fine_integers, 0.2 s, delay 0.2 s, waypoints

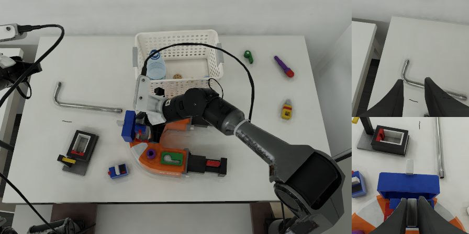R 284 88 156, 12 66 -74, 99 -11 6, 10. L 356 359 304, 65 12 -75, 17 -98 0, 21. Camera 2 5 856, 39 -1 -92, -1 -100 1
28416,8770,15578,-19078,-17404,-7879,966,35619,35945,30430,-28679,-2508,-10901,2107

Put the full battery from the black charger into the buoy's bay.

28197,8704,13887,-19253,-17101,-7246,0,35654,36035,30407,-28686,-2614,-10882,2250
